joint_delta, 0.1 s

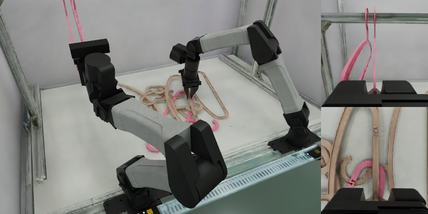R joints 32 127 105 -56 14 50, 384 -72 27, 29 -10 -95, -32 -95 0, 12. L joints 19 38 30 19 21 -5, 303 340 294, 98 -4 18, -5 -100 1, 3. Camera -414 422 629, 75 -33 -58, -41 -91 0

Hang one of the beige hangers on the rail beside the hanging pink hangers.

R501495537459499501488 L537479597319553520497
